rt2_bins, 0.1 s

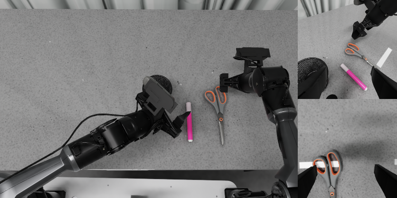R 348 -294 96, 29 0 -96, -2 -100 0, 99. L 254 -80 182, 49 -67 -56, -74 -66 13, 74. Camera 53 -1 835, 32 -1 -95, -1 -100 1

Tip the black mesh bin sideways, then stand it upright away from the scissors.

0 128 128 128 128 128 128 0 132 145 119 127 117 132 29
